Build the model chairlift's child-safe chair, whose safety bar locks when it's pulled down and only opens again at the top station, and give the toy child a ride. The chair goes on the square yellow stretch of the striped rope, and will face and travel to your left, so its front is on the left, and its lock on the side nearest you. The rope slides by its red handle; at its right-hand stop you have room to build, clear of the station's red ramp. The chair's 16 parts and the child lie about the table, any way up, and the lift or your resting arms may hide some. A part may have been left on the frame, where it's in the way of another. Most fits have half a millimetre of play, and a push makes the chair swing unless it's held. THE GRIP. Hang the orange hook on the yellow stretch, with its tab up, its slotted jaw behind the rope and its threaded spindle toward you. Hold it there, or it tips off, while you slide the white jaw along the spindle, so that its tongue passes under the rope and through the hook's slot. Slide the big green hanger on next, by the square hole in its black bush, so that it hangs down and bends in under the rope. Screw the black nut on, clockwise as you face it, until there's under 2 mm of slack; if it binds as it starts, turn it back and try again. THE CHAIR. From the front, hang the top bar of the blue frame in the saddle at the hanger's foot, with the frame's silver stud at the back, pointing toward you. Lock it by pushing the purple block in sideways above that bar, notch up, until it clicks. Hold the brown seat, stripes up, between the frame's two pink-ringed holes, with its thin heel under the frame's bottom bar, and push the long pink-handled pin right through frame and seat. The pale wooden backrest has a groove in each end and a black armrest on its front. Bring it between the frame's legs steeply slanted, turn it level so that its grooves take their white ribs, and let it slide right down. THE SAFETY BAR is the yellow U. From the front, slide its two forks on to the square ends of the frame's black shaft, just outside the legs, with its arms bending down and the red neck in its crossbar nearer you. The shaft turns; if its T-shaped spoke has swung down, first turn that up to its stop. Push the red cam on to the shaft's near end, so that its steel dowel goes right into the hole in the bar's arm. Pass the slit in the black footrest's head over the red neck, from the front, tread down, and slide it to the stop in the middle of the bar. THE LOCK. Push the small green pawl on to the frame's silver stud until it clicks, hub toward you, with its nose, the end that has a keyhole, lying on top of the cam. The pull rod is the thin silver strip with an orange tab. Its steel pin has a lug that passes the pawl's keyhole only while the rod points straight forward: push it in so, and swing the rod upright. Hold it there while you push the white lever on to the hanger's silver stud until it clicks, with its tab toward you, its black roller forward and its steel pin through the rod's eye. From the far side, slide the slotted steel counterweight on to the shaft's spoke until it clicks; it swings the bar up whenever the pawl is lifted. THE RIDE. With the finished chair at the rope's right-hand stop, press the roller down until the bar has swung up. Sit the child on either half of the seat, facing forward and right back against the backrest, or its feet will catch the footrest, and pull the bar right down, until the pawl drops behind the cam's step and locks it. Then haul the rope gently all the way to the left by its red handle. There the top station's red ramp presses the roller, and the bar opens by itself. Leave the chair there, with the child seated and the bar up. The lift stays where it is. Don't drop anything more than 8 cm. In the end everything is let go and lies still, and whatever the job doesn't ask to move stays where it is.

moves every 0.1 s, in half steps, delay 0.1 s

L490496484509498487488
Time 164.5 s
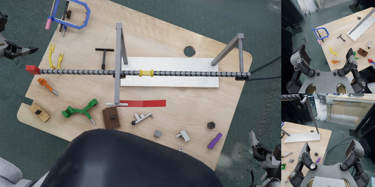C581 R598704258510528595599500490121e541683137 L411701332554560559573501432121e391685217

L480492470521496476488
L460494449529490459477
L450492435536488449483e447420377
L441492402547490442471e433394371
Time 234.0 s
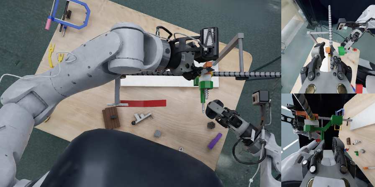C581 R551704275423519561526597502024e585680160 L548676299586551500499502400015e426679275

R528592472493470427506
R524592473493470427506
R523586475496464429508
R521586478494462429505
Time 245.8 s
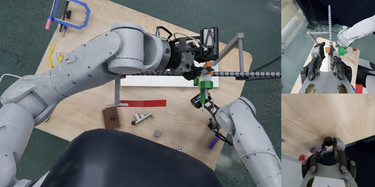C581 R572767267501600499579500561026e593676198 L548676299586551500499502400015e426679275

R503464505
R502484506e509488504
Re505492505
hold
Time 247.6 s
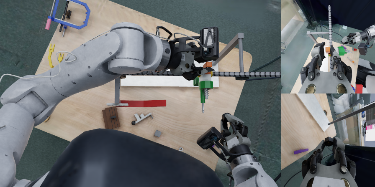C581 R568714268489543589550425543026e608639161 L548676299586551500499502400015e426679275

R456380489559500495490
R440388501553504496490
R428400511546508500490
R419424521531512506490
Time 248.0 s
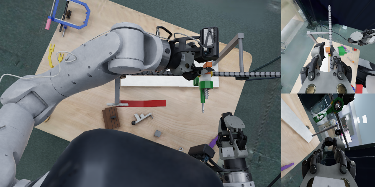C581 R558690268494506600546412508026e607642161 L548676299586551500499502400015e426679275

R420448525519514509490
R435466527510510508490
R453478525506506507490e466582505
R477488516505504505490e476548496
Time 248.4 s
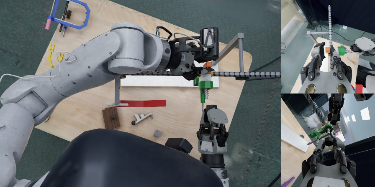C581 R546682273501496600549413496026e604657163 L548676299586551500499502400015e426679275

R493498504
hold
hold
hold
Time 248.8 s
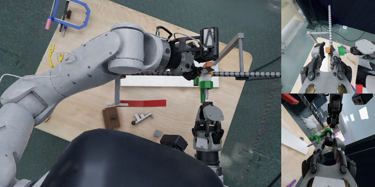C581 R545682274502495600550414495026e602661163 L548676299586551500499502400015e426679275

R500500506496500501490
R497500513492498502490
R497494513
R498492509
R500496506
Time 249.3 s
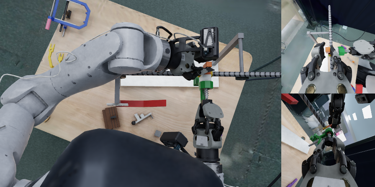C581 R545682275502499600551414498026e602661164 L548676299586551500499502400015e426679275

R500496506
R500498506
R500498506
R500500506
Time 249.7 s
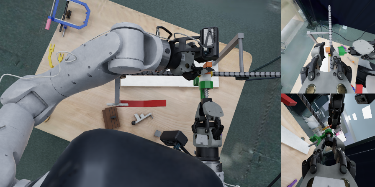C581 R544682276501499600551414498026e602662164 L548676299586551500499502400015e426679275

R500498508
R501498510
R500498515
R501498510
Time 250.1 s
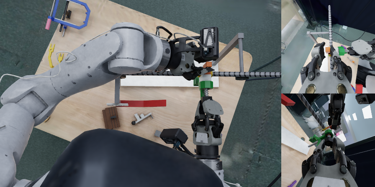C581 R544682278501499600551414498026e601663165 L548676299586551500499502400015e426679275

R502500506
Re495506495
hold
hold
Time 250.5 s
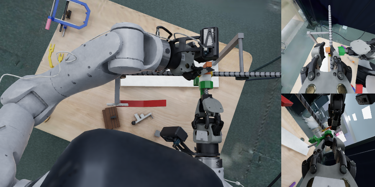C581 R544681279501498600551414498026e601663165 L548676299586551500499502400015e426679275

hold
hold
R499500502498498538490
R499500504497496575490
R501500504496498588490
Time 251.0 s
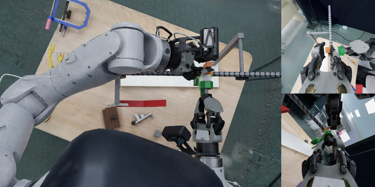C581 R544682279500500600573432500026e600664164 L548676299586551500499502400015e426679275

R501500504495500590490
R501500504496500594490e477518469
R501500504495502599490e466528457
R502502501496504604490
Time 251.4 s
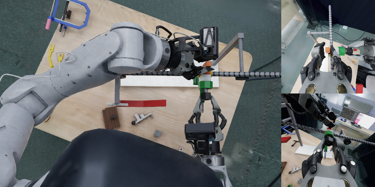C581 R544682280499503600600491501026e598665161 L548676300586551501500502400015e426678275

R501502502497506606490
R501502502498506604490
R500502500498504604490 L501500496
R500502500498504604490 L503500495
